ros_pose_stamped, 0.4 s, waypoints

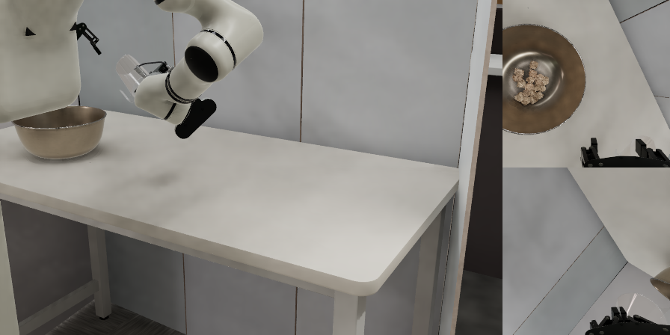R 392 43 204, 71 71 -4, -54 50 -67, 2. L 344 194 243, 36 -40 -84, 63 -56 54, 59. Camera -605 -820 441, 81 49 -32, 52 -85 0
right_pose: {position: {x: 0.3917, y: 0.0426, z: 0.2044}, orientation: {x: -0.497, y: 0.523, z: 0.018, w: 0.692}}
right_gripper: {position: 0.0022}
left_pose: {position: {x: 0.3442, y: 0.1939, z: 0.2431}, orientation: {x: 0.879, y: 0.384, z: 0.088, w: 0.268}}
left_gripper: {position: 0.0586}

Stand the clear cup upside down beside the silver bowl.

right_pose: {position: {x: 0.3914, y: 0.0428, z: 0.2043}, orientation: {x: -0.497, y: 0.522, z: 0.018, w: 0.692}}
right_gripper: {position: 0.0000}
left_pose: {position: {x: 0.3629, y: 0.1367, z: 0.2579}, orientation: {x: 0.883, y: 0.315, z: 0.016, w: 0.348}}
left_gripper: {position: 0.0596}
